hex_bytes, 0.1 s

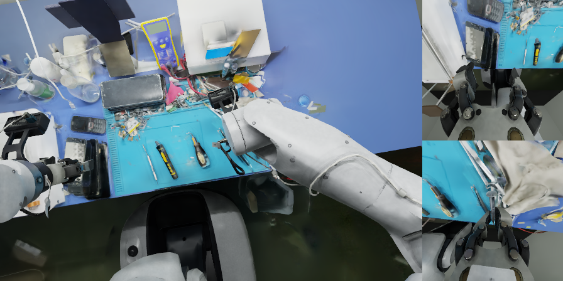R 78 663 40, 1 100 -1, 93 0 36, 9. L -315 557 -36, -1 99 10, 98 -1 18, 71. Camera 711, 0 100 4, 100 0 0

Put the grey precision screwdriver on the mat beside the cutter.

7F28007B5800800800FFF80080080080080080065B
